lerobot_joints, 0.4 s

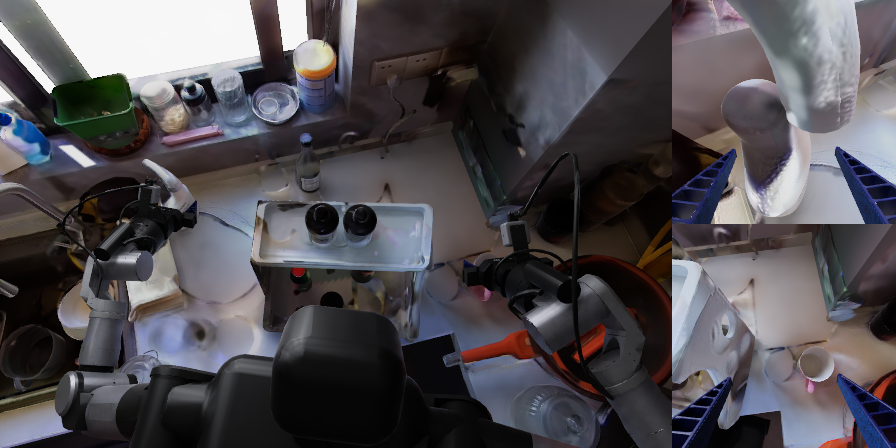R joints 43 -94 -71 -136 -97 65 -62, 347 -318 315, 59 16 -79, 24 -97 -1, 103. L joints -2 47 12 -96 57 38 102, 495 436 107, 85 -9 -52, -10 -100 1, 99. Camera 29 -17 1215, 37 2 -93, 10 -99 2
{"right_j1.pos": 43.0, "right_j2.pos": -93.6, "right_j3.pos": -70.8, "right_j4.pos": -136.3, "right_j5.pos": -96.7, "right_j6.pos": 65.0, "right_j7.pos": -62.4, "right_grip.pos": 100, "left_j1.pos": -2.1, "left_j2.pos": 47.2, "left_j3.pos": 11.5, "left_j4.pos": -95.7, "left_j5.pos": 57.5, "left_j6.pos": 38.5, "left_j7.pos": 101.8, "left_grip.pos": 96}

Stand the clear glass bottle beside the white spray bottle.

{"right_j1.pos": 43.0, "right_j2.pos": -93.6, "right_j3.pos": -70.8, "right_j4.pos": -136.3, "right_j5.pos": -96.7, "right_j6.pos": 65.0, "right_j7.pos": -62.4, "right_grip.pos": 100, "left_j1.pos": 1.6, "left_j2.pos": 48.8, "left_j3.pos": 15.0, "left_j4.pos": -101.4, "left_j5.pos": 57.5, "left_j6.pos": 40.8, "left_j7.pos": 99.0, "left_grip.pos": 97}
